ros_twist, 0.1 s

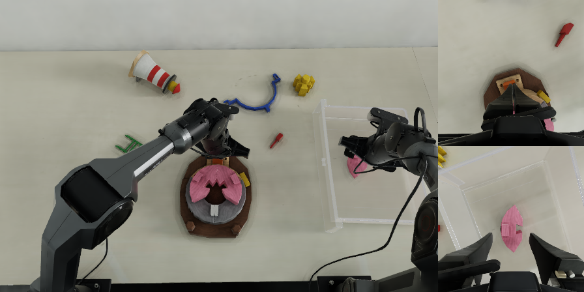R 329 -381 64, 24 -5 -97, -38 -92 -4, 71. L 343 -14 65, 9 -11 -99, -35 -93 7, 0. Camera 9 -10 834, 42 -1 -91, -1 -100 0

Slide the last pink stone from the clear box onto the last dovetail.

right_twist: {linear: {x: 0.011, y: -0.006, z: -0.055}, angular: {x: 0.00, y: 0.00, z: 0.00}}
right_gripper: {position: 0.072}
left_twist: {linear: {x: -0.004, y: 0.006, z: -0.021}, angular: {x: 0.00, y: 0.00, z: 0.00}}
left_gripper: {position: 0.000}
